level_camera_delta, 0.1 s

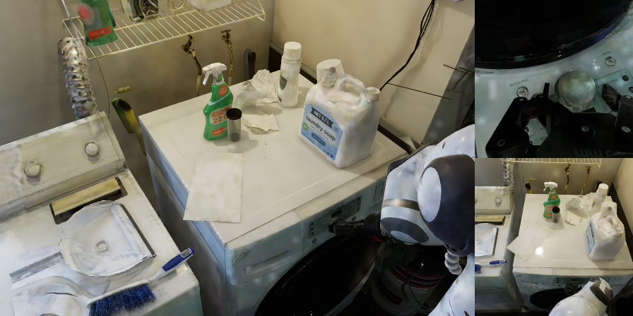R 300 911 675, -53 69 50, -84 -34 -42, 78. Camera 925, 0 69 73, 100 0 0

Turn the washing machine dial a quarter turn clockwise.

R501499498500500500501
